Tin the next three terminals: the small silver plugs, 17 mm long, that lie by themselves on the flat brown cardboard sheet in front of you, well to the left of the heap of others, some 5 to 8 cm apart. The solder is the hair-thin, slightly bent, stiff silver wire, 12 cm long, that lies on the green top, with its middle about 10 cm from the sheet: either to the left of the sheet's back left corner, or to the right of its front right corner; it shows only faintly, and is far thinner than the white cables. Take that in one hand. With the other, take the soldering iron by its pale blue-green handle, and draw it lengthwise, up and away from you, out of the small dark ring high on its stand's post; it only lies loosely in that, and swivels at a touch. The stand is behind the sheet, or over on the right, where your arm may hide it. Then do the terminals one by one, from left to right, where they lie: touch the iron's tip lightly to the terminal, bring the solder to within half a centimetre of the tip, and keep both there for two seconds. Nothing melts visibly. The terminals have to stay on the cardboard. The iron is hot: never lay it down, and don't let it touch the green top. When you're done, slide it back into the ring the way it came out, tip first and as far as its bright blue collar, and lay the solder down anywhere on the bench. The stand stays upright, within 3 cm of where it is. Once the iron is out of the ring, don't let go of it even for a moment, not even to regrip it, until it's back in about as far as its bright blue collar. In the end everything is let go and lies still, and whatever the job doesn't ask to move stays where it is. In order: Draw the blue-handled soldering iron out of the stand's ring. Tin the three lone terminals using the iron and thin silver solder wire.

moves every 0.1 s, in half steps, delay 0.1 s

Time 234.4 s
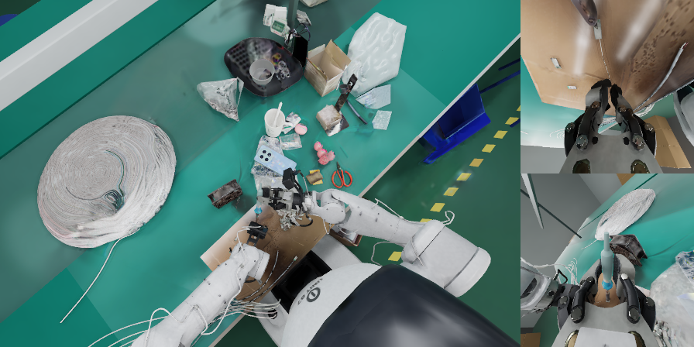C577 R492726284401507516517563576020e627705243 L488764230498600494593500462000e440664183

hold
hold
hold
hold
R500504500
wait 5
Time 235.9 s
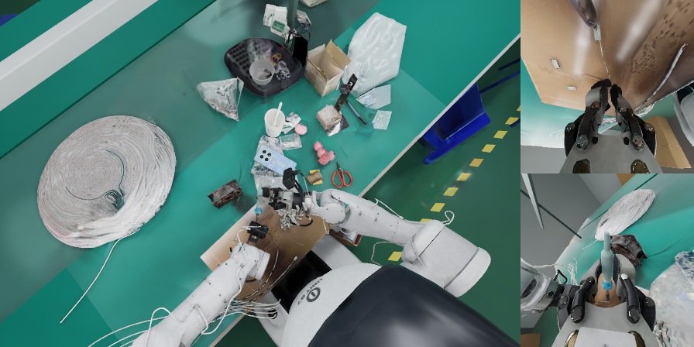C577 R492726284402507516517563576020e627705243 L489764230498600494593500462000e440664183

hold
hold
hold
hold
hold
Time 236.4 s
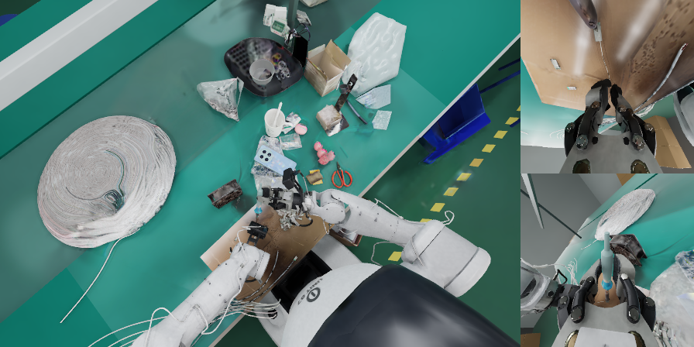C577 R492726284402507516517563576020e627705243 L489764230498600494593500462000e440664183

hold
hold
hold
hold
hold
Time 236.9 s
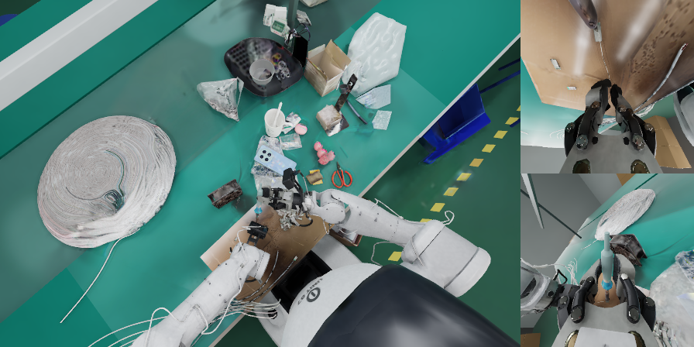C577 R492726284402507516517563576020e627705243 L489764230498600494593500462000e440664183

hold
hold
hold
hold
hold
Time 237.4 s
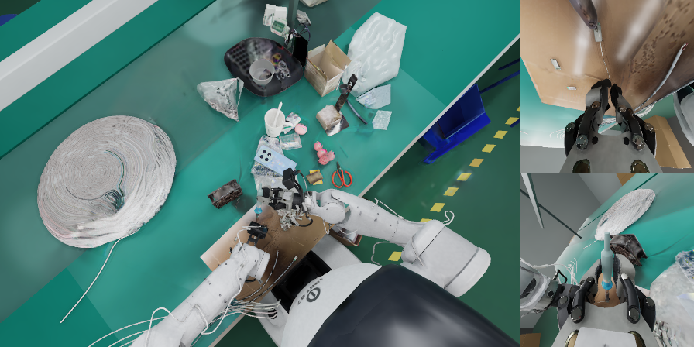C577 R492726284402507516517563576020e627705243 L489764230498600494593500462000e439664182

hold
R500496500 L488482483
R500494500 L477462465501502498500
R500478503 L455460463504510498500
R500460503 L442468470504516498500
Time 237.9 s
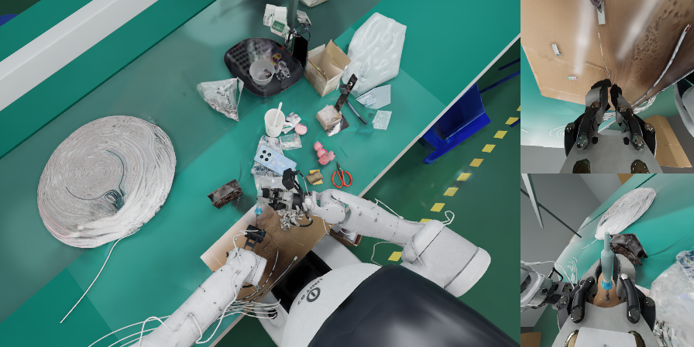C577 R492726284402509515517563576020e627704243 L484759225499600496591499459000e436660176

R499450504 L438474475504514498500
R500442510 L436476481505514497500
R502434517 L433478481505518497500
R501428521 L428480480504518498500
R504438539501502498490 L431484477504516498500
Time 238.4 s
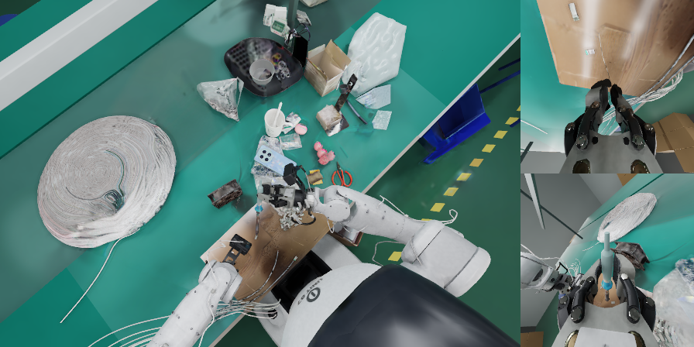C577 R493713286402509515517564575020e629703245 L468753219502600499583498445000e431651161

R510444557503504497490 L433488478505514497500e497484435
R512446567504506498490 L431490477505516497500e500488435
R506462544 L455494486504508498500
R506464544503504500490 L455500486503508500500
R509460555503504497490 L444502483504514498500
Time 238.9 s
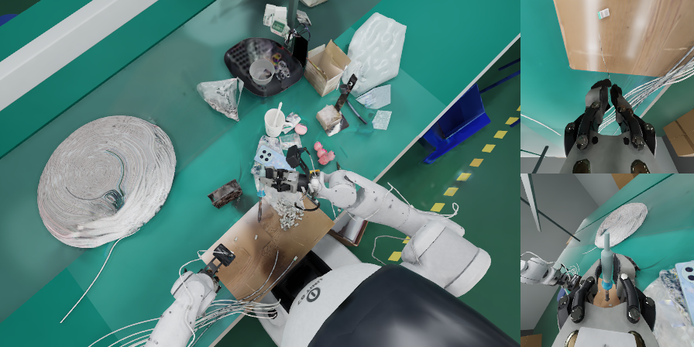C577 R495705297402513518522563575020e628703252 L455751214505600503575498434000e430647148

R512448570504506498490 L429506473504514498500
R507462545 L453504482501508498500
R507464545503504500490 L456508481501508498500
R509464555501504496490 L447512479503514497500
R512450570504506495490 L433518468503512497500
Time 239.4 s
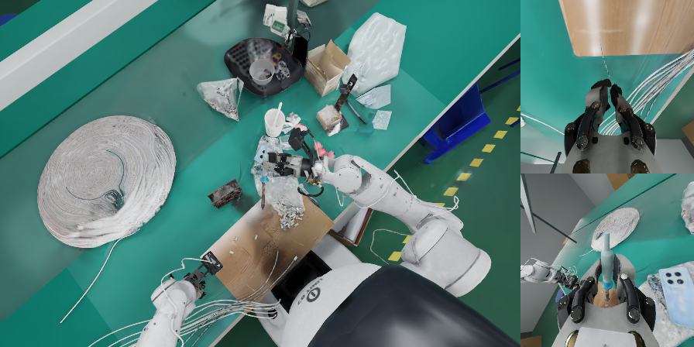C577 R497697311404517521527561575020e627702258 L442754209507600505566499425000e431645142

R507462548 L455512479501506498500e505506478
R510464547503504500490e487500523 L457514477501506498500
R514466556501506496490e487496528 L450516479504512498500
R517454571504508495490 L435520469504512498500
R510466547504504498490 L458512481501508498500
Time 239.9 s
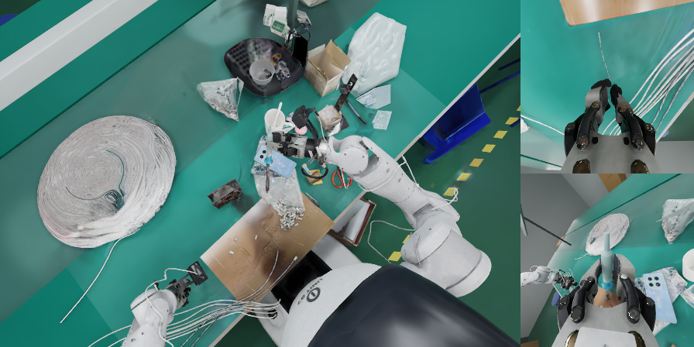C577 R501690324406522525533558574020e624700267 L429758204510599507558500418000e432646138

R512468549504506498490 L473516485500502500500
R518470557502506494490 L481524492501504498500
R522458570504508493490 L477530487501506498500
R513468547504506495490 L485520490
R514470546504506495490 L495516493e496494517
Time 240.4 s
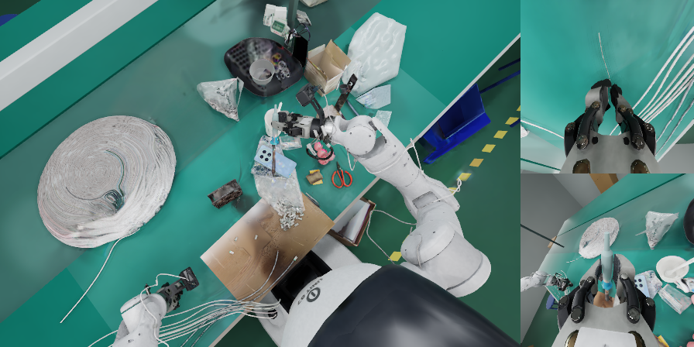C577 R505684337408527530540555574020e623695275 L423763201511599508555500416000e432647139

R521474556504508493490 L498518499e495494522
R527466571505510491490 L496518499
R516472547504508495490 L496510499
R517474545504508495490 L500504500498500499514
R524478556503508490490 L500502500500500500512
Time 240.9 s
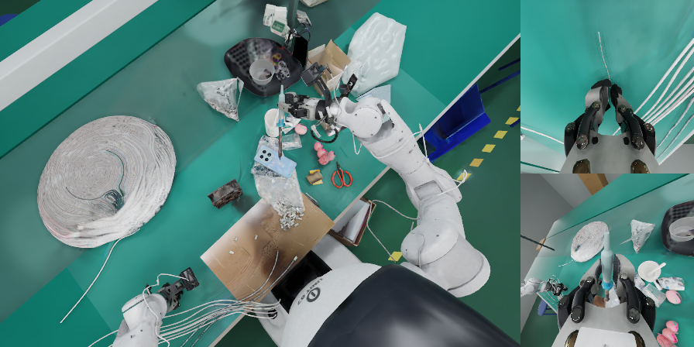C577 R510681348413534535548550572020e623690282 L423766201511599507555500416003e431647142

R532472571505512488490 L501500498500500500509
R520476545504508493490
R518478544504508493490 L501500498500500500513e497490510
R525480554505510488490 L500500500500500500513e495488512
R534474569506512487490 L499498502500502500508
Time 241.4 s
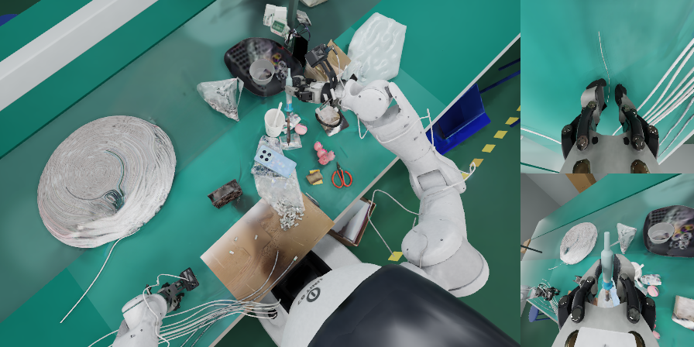C577 R517677362420542543559542568020e622684289 L423766200511599507555500416022e431646143

R520480545504506493490
R520480545504508493490e486484520 L499486502500500500508
R525480554505510488490 L500474500500500500508
R532472568505512488490 L499466502500500500505
R520478545504508493490 L499478502
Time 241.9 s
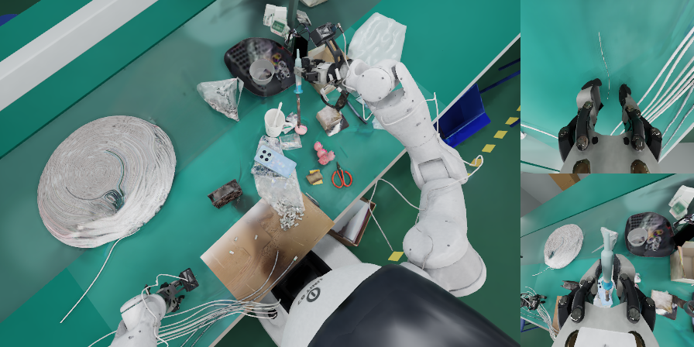C577 R524674376429550550569534564020e620677295 L423762200512599506554499416030e431644142

R520478545504508493490 L499472504502500501521
R525480554505508488490 L500462500500500500521e500470490
R532472568506512487490 L499452504503500500514e502466488
R518476544504508493490 L497470500
R518478544505506494490 L498468499500498500529
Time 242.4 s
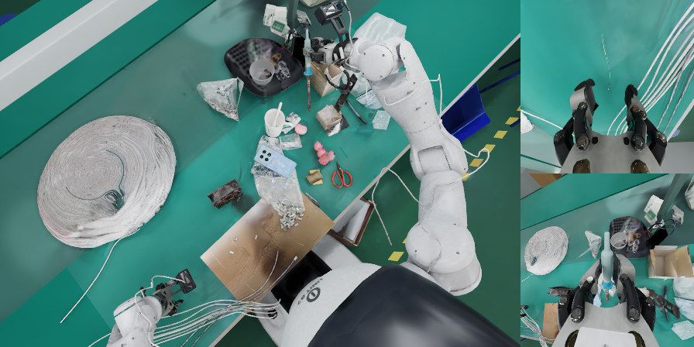C577 R530671389439555557577525559020e616671300 L422754201511599508554501416051e432639138

R527480556505508488490 L501460498498500499529
R532476565505512488490 L500450503500500500518
R517474542505508494490 L499466504
R518480541504508493490 L499464504502500501529
R528486554503510487490 L499454502502500501529e505472488
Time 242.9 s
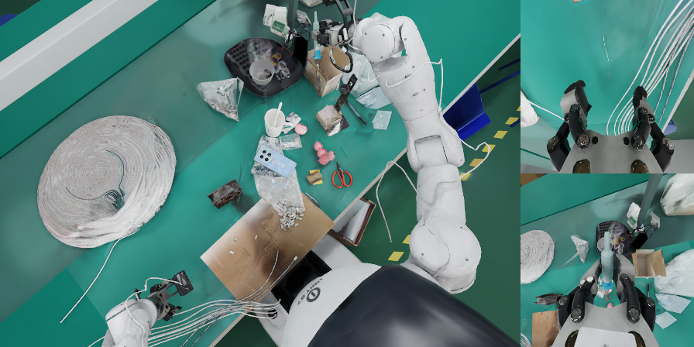C577 R537669400448559562583516554020e611666304 L423746200511599506554499416084e433636135

R531482562504512485490 L499448504503500500519e506468487
R534492556507514482490 L499470502
R537504549507516479490 L500492500
R527508533504512485490 L501500498
R522510523505510488490
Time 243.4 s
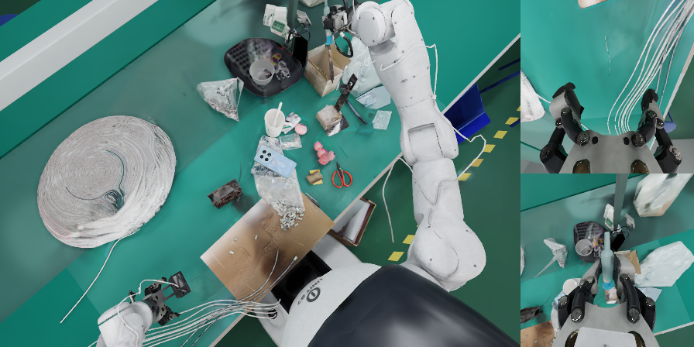C577 R547670414468564570590498543020e604661307 L423738201511599507554500416107e434632133

R523514522504512485490 Le497480513
R523516519504510485490 Le497476516
R510506510504504493490
R508504509504504495490
R510506510502506494490
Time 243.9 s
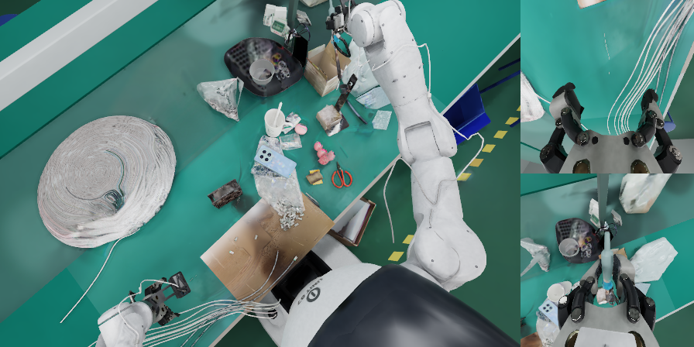C577 R553674417480565573592488536020e602660308 L423738201511599507554500416107e433629135

R510508510502506494490
R506504508504504495490 Le498476519
R505500507504502495490 Le498472522
R505502507503502497490 L495500496
R505502507503504497490
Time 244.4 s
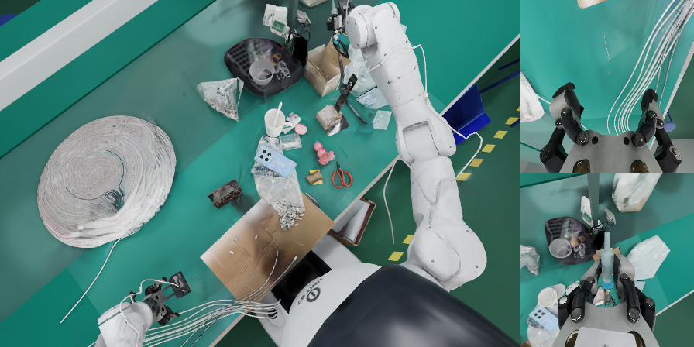C577 R555677419486566574593482533020e602660308 L423738201512599507554500416107e433627137

R505502507503504497490
R501500506 Le499476517
R499496504 Le499478517
R497492503 L497498497
R496492502
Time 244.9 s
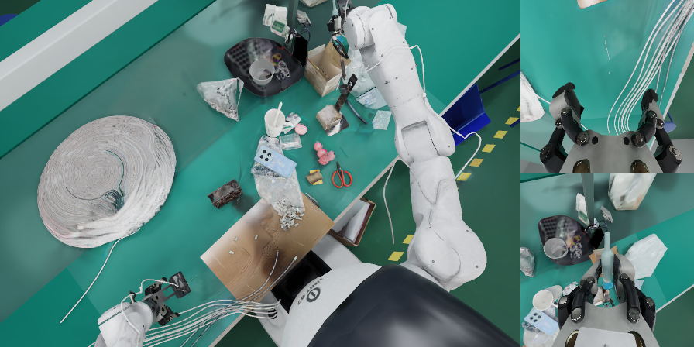C577 R557678420490566575593480530020e601660308 L423738200511599507554500416107e433625138

R496492502
R496492502
R496494502
R499496502
hold
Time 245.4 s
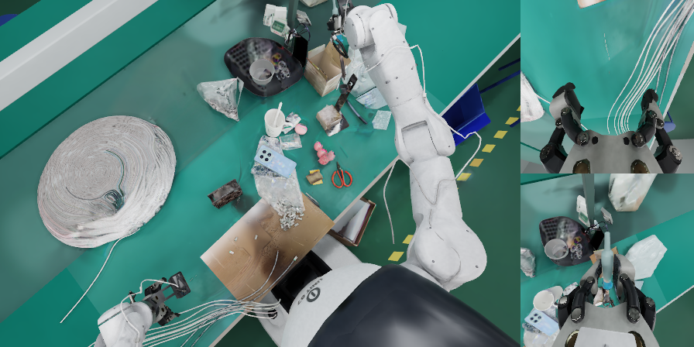C577 R556677420489565575593480530020e602661308 L423738200511599507554500416107e433624139

hold
hold
R506518487
R513536475499502502490
R522556464
R525560461
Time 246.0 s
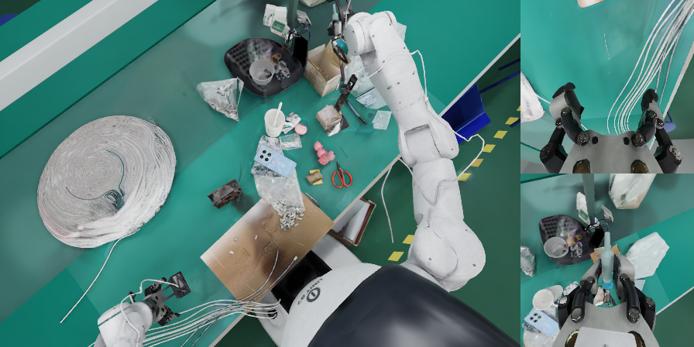C577 R558683416489565575594482529020e607663306 L423738200511599507554500416107e433624139

R519548471
R517548470
R519552464
R521548468
R519546471
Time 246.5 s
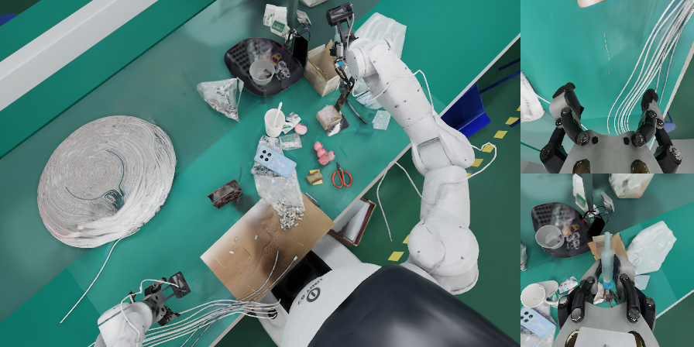C577 R563695408489565575594481530020e618667301 L423738200511599507554500416107e433624139

R517542470
R519544471
R512528482
R511522486
R509518486
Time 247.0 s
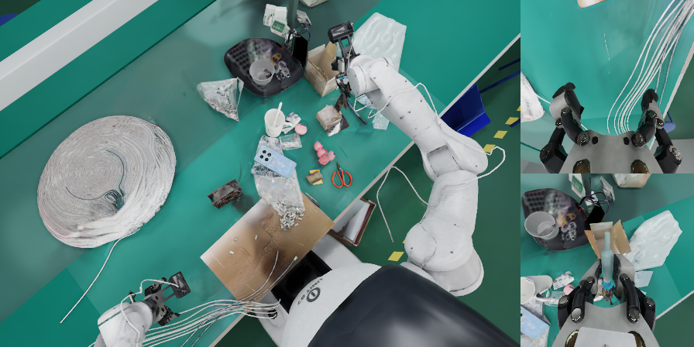C577 R565703403489565575594481530020e625668297 L423738200511599507554500416107e433624139

R509520486
R506516489
R506512492
R508510494
R505510494
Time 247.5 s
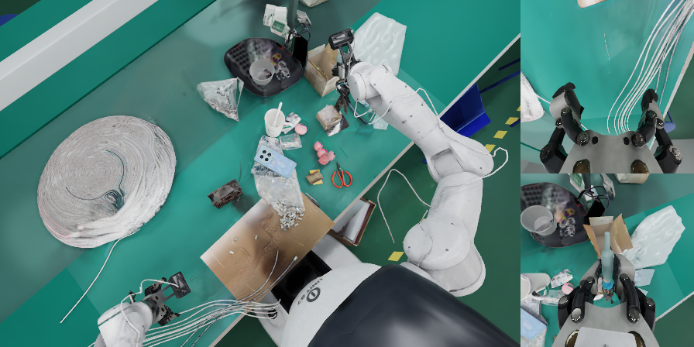C577 R567706400489565575594481530020e627668295 L423738200511599507554500416107e433624139

R505510494
R505510494
R507508495
R503504497
Re500508497
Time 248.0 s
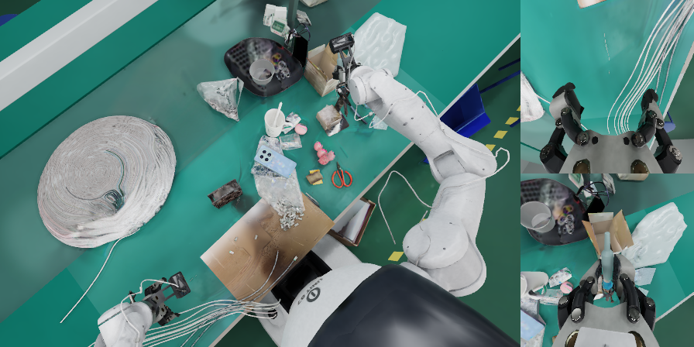C577 R568709399489565575594481530020e629668294 L423738200511599507554500416107e433624139

hold
hold
hold
hold
R501502498
R503502497
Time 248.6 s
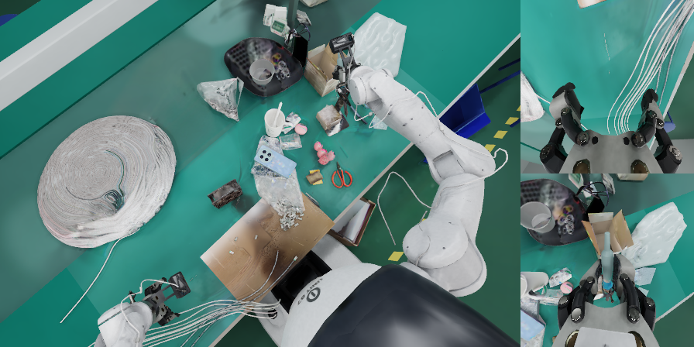C577 R568709399489565575594481530020e629669294 L423738200511599507554500416107e433624139

R503502500502500501529
R503502500502502501529
R501502498500502500524
R500500500500500500507
hold
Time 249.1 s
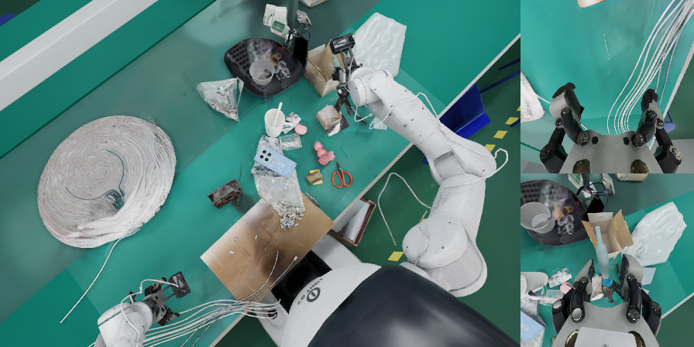C577 R568709399489565576594481529047e629668294 L423738200511599507554500416107e433624139

hold
hold
R504478477500500500506
R507458451500500500506
R508438434498498499526
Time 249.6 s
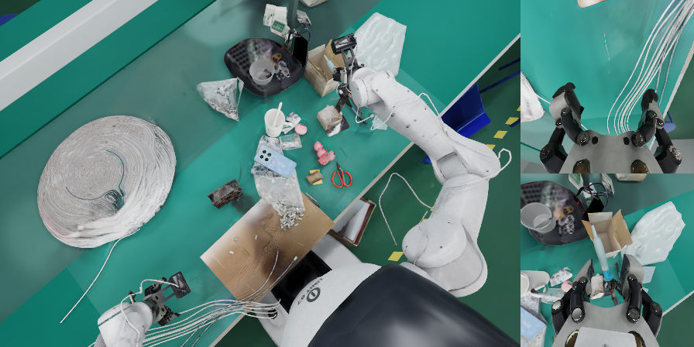C577 R568706396489565576594482529050e631666293 L423738200511599507554500416107e433624139

R509432430500498497523
R511420431503498497540
R509420427502498494536e523534469
R511456449499502502525
R503480484500500503508
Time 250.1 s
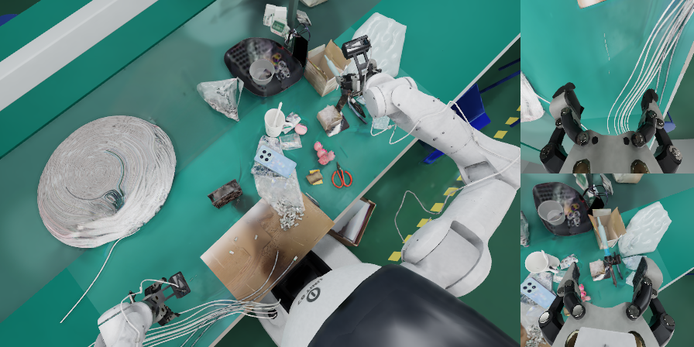C577 R570688379490565576594481529103e641658288 L423738200511599507554500416107e433624139

R501504496
R500500500
hold
hold
hold
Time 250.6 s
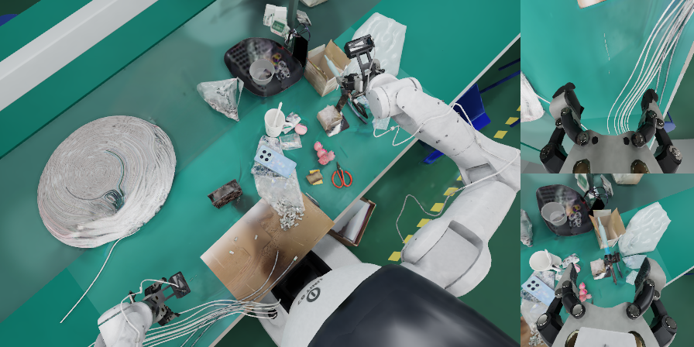C577 R571687378489565575594482529107e641658287 L423738200511599507554500416107e433624139

hold
hold
hold
hold
hold
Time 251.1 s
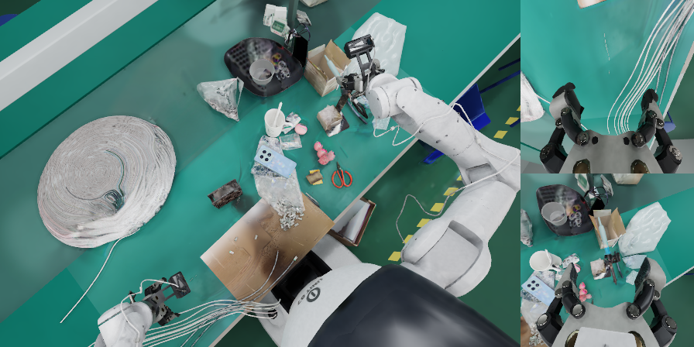C577 R571687378489565575594482529107e641658287 L423738200511599507554500416107e433624139

hold
hold
hold
hold
hold
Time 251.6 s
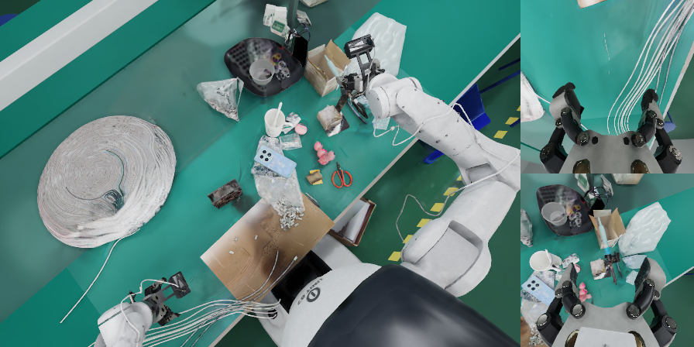C577 R571687378489565575594482529107e641658287 L423738200511599507554500416107e433624139

done
